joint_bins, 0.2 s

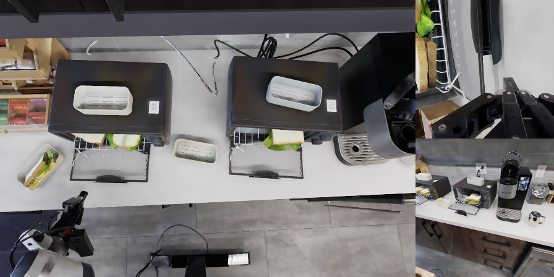R joints 75 35 -20 -122 -88 139 58, 451 406 44, 81 -16 -56, -55 9 -83, 1. Camera 452 9 963, 21 -3 -98, 0 -100 3

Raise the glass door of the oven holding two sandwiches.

120 134 125 139 127 134 122 0
